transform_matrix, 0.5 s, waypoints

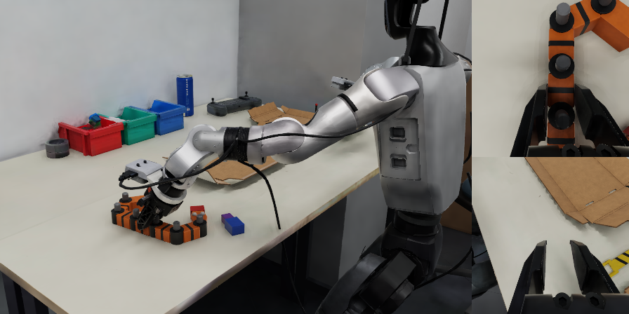R 264 -188 100, 34 65 -68, 88 -48 -2, 29. L 347 407 21, 57 7 -82, 13 -99 0, 28. Camera -319 966 478, 58 -73 -35, -78 -62 0
right matrix: 0.337 0.876 0.344 0.264 0.585 -0.482 0.652 -0.188 0.737 -0.019 -0.675 0.100; gripper: 0.029
left matrix: 0.808 0.128 0.575 0.347 0.107 -0.992 0.070 0.407 0.579 0.005 -0.815 0.021; gripper: 0.028

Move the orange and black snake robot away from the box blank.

right matrix: 0.338 0.876 0.345 0.264 0.589 -0.483 0.648 -0.188 0.734 -0.016 -0.679 0.100; gripper: 0.030
left matrix: 0.818 0.119 0.563 0.345 0.100 -0.993 0.065 0.406 0.566 0.004 -0.824 0.017; gripper: 0.050
